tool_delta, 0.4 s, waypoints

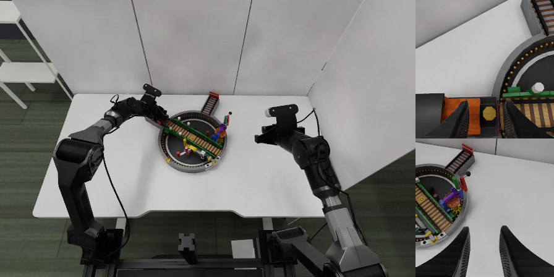R 208 622 402, -17 69 70, 97 2 22, 26. L -177 817 612, 36 77 53, 84 -2 -54, 30. Camera 939, 2 86 51, 100 -3 0

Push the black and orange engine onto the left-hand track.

R500500500500500500501 L538502417500501500509
